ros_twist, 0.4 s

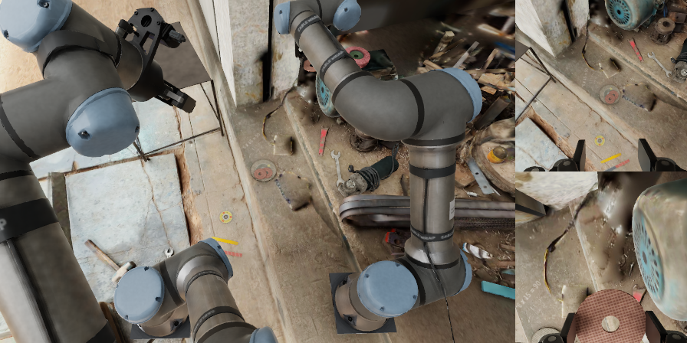R 769 -198 286, 0 0 -100, -3 -100 0, 64. L 322 163 579, 41 -29 -87, -57 -82 1, 51. Camera -127 15 1051, 51 -1 -86, -2 -100 0

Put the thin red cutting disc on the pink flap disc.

right_twist: {linear: {x: 0.100, y: -0.225, z: 0.005}, angular: {x: 0.00, y: 0.00, z: -0.07}}
right_gripper: {position: 0.053}
left_twist: {linear: {x: 0.000, y: 0.000, z: 0.000}, angular: {x: 0.00, y: 0.00, z: 0.00}}
left_gripper: {position: 0.050}
